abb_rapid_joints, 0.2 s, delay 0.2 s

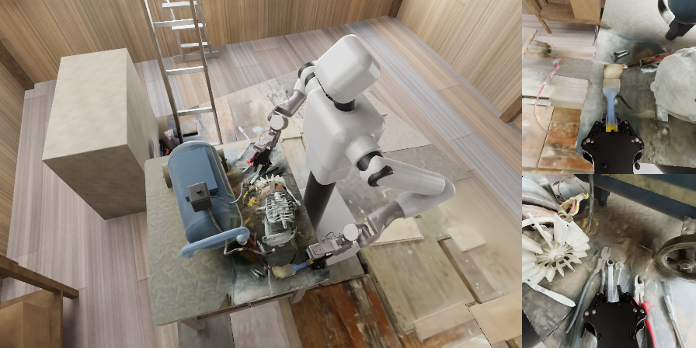R joints -47 45 -7 -131 18 31 4, 253 -163 25, 54 41 -74, 60 -80 0, 22. L joints 65 16 -20 -135 -27 34 -3, 219 329 26, 64 -4 -77, 3 -100 8, 21. Camera 515 597 1221, -19 -52 -84, -94 34 0
T_ROB_R: MoveAbsJ [-47.3,45.1,-6.9,-131.3,17.7,30.5,3.9], vmax, fine, tool0;
T_ROB_R: g_MoveTo 21.9;
T_ROB_L: MoveAbsJ [64.7,15.9,-19.7,-134.7,-26.7,34.0,-3.2], vmax, fine, tool0;
T_ROB_L: g_MoveTo 21.2;

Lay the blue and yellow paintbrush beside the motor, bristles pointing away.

T_ROB_R: MoveAbsJ [-46.8,44.4,-8.7,-129.1,16.5,29.0,3.3], vmax, fine, tool0;
T_ROB_R: g_MoveTo 18.4;
T_ROB_L: MoveAbsJ [62.6,16.9,-18.6,-133.6,-26.7,37.1,-2.2], vmax, fine, tool0;
T_ROB_L: g_MoveTo 0.0;
